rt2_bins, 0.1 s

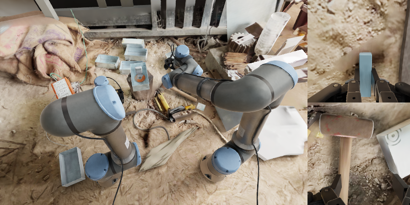R 585 -153 109, 18 -3 -98, 86 -49 17, 76. L 420 309 14, 0 0 -100, -97 -23 0, 18. Camera -146 21 1004, 52 0 -85, -4 -100 -3

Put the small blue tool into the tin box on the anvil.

0 128 128 128 128 128 128 35 128 128 151 128 128 127 255
